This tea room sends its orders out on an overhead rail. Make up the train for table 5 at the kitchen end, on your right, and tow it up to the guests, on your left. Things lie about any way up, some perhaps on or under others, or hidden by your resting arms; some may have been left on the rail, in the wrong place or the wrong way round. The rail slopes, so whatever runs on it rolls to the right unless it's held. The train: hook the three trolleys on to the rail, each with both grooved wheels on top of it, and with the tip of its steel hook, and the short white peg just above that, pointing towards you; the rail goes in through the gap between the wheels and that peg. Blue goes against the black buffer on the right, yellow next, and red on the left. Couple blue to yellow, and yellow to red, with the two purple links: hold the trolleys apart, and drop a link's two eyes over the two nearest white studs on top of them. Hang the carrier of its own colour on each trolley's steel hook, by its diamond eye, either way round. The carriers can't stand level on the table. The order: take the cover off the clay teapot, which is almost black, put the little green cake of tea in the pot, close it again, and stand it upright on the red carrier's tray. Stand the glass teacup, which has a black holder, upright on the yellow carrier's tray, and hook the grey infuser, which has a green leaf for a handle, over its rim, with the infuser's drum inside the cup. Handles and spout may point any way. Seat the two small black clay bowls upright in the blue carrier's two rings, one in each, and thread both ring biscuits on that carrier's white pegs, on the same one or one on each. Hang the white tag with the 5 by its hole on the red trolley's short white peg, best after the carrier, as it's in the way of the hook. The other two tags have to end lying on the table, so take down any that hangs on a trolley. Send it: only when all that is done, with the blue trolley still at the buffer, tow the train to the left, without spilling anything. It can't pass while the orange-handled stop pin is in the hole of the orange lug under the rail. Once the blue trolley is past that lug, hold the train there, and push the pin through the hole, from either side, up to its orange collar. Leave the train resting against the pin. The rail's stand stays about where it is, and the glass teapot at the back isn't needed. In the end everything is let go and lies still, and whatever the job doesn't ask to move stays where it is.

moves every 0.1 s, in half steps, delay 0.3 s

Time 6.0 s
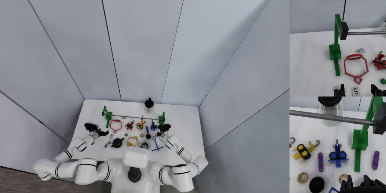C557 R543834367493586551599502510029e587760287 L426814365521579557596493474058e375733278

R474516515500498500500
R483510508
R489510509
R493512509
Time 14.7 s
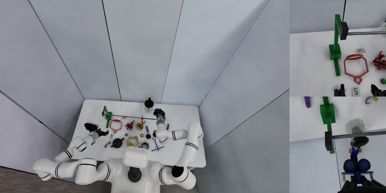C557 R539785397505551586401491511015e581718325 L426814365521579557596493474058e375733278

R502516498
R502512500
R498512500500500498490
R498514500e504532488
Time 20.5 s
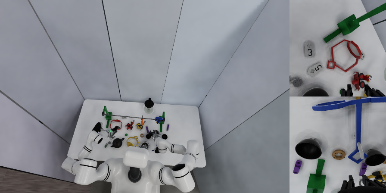C557 R528841373487577563402501479023e583751306 L453824371528583548554445564028e400764288

R501504494 L537512507485470480500
R502502498 L539512507485470480500
R500502500 L539512507486470482500
L540512505484470482500e526504518
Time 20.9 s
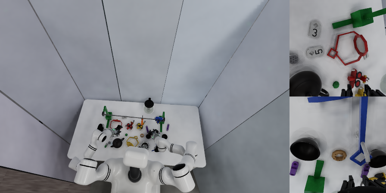C557 R527843375487577563402500479023e581754305 L460827372530584545527447580028e409769291

L538512505484470482500e517500522
L535510509486472482500
Re504508488 L537510509486472482500
Re504508486 L539510509484470482500
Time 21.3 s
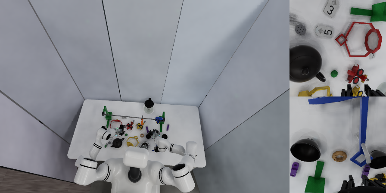C557 R528843375487577563402500479023e581754305 L467830374531585543500455589028e417771293

R503502496 L539512507484470482500e515496524
L540512505484470482500e507494525
L533510508486472484500
L533510508486472484500
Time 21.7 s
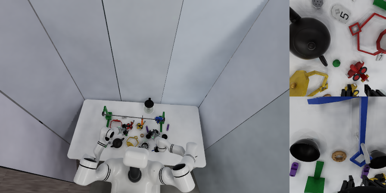C557 R527844375486577563402500479023e581755304 L475832375533585540473468591028e423772296

L539510507484470484500
L539512507484470484500e515492526
L540512505484470484500e506490529
L527514512487478490500
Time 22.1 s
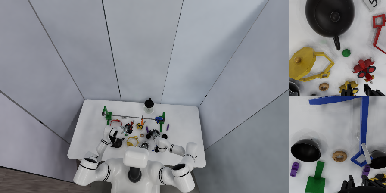C557 R528844375487577563402500479023e582755303 L480834377534586538453480586028e426771300

L523514511491486493500
L523512507495488493500
L516510504497492496500e489490519
L512508504e479486523
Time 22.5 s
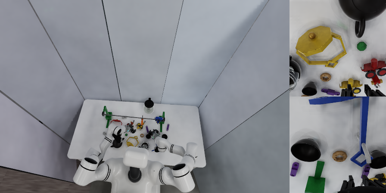C557 R528843375486577563402500479023e582755303 L487837378535587536436494577028e429770304

L501508510500498500500
L503508506
L510508503498498498500
L509508505e487486522
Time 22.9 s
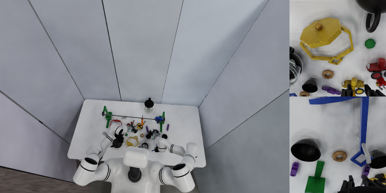C557 R528843375486577563402500479023e582755303 L490839379536587535432498573028e429768307

L509508505498498498500e482484526
L499504508
L499502504
hold
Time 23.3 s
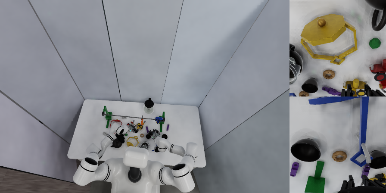C557 R528843375486577563402500479023e582755303 L491841379536587534431500572028e428767309

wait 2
L507512507
L513522512
L511514508
L511512508502500498500
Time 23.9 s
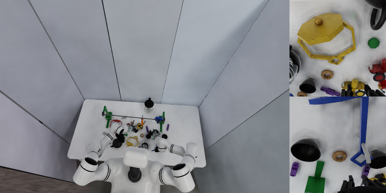C557 R528843375486577563402500479023e582755303 L491843381536587535431500572028e428766311

L509516509e498488518
L509518507e497484522
L503510510
L503510506
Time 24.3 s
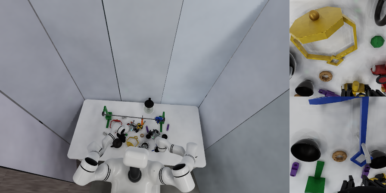C557 R528843375486577563402500479023e582755303 L493846382536586535430500572028e430765312

L504506503
L506506503
L505508505e500488516
L508508503e500486518
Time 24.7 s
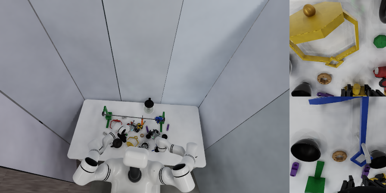C557 R528843375486577563402500479023e582755303 L494849383536586536430499572028e430763315

L501504506
L499502504500500500472
L500502502500500500472
L500500502500500500484
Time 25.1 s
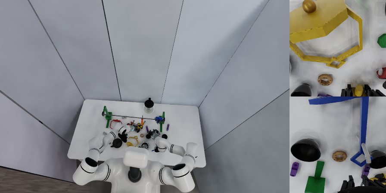C557 R528843375486577563402500479023e582755303 L495850384536586535431500572028e431762317

L500500500500500500485
L500500500500500500485
L500500500500500500485
hold
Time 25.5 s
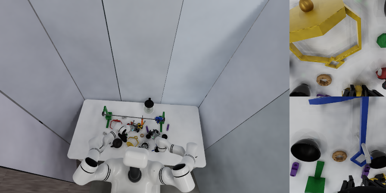C557 R528843375486577563402500479023e582755303 L495851384536586535431500572015e431762318

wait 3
L500488500
L500474500
L492458499504508503490
L482450496505514505490
L467444490507520507490
L462438485509526509490
L454438484511532511490
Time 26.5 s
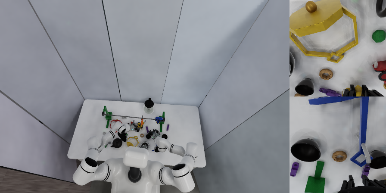C557 R528843375486577563402500479023e582755303 L495844384537586535433498574015e427761318

L452436484511534511490
L448436483511534511490
L450438483513534512490
L450438481513534512490
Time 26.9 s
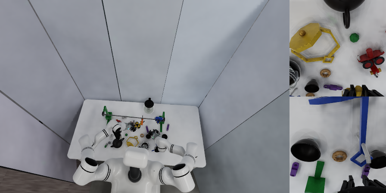C557 R528843375486577563402500479023e582755303 L488832380538586533451489586015e415756319

L452436482511534511490
L454434484511534510490
L457434486513534510490
L475434493515530512490
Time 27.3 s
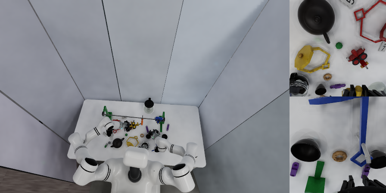C557 R528843375486577563402500479023e582755303 L478819376539587530477478595015e403747320

L490432499519528513490
L517428510524528513490
L528430518526524516490
L545436524528524516490
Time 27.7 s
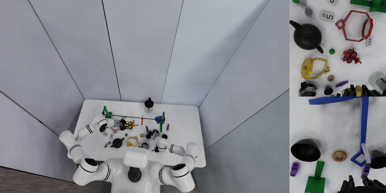C557 R528843375486577563402500479023e582755303 L472805373539587529502468595015e395737321

L549444527528524518490
L557458530528524520490
L562468532528524520490
L562474532526522520490
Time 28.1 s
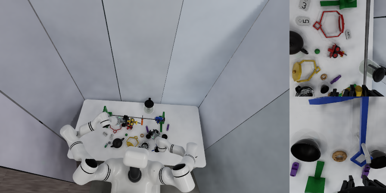C557 R528843375486577563402500479023e582755303 L478792377535585538522452585015e400729328

L562476534525522522490
L558480536525522522490
L556482536528520520490e568496519
L550484537528518520490e565502515
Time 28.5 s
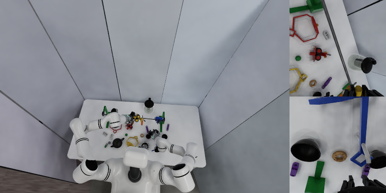C557 R528843375486577563402500479023e582755303 L489786384530582549543442570015e412725336

L548486537528516520490
L545486538529514522490
L543486538529516522490
L540488530527516524490
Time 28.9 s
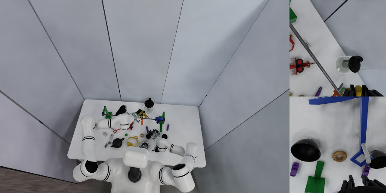C557 R528843375486577563402500479023e582755303 L499783392526575561560438551015e426723340

L533492525525514525490
L527496512520516529490
L517500506518518531490
L514502502516516530490
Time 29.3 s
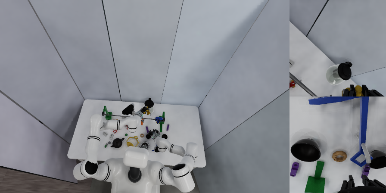C557 R528843375486577563402500479023e582755303 L507781399520566572575442532015e437722341

L510504499516516532490
L512504498516516532490
L510504497516514532490
L510504497514514534490
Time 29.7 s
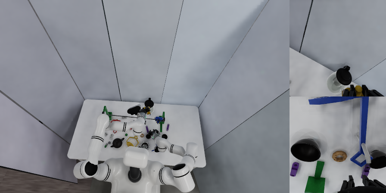C557 R528843375486577563402500479023e582755303 L510781401515560578589458515015e446721340

L510504497514514534490e536510487
L508506497512514532490e534514486
L509512495510512532490
L506514497509508525490
